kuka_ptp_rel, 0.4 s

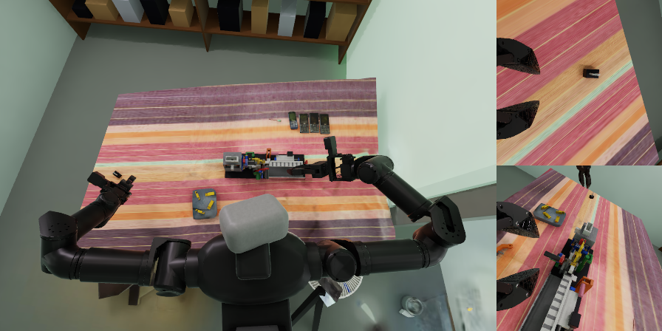R joints 75 -91 -65 -121 -115 44 8, 356 -195 254, 23 71 -67, 38 -70 -61, 48. L joints 18 109 -32 -104 154 -9 16, 372 602 110, 43 23 -87, 74 -64 20, 41. Camera 66 0 1286, 30 0 -96, -5 -100 -2

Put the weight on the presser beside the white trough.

R: GRIP(49.2)
L: PTP_REL {A1 4.74, A2 -3.58, A3 8.74, A4 6.41, A5 -2.99, A6 4.99, A7 5.69}
L: GRIP(42.5)
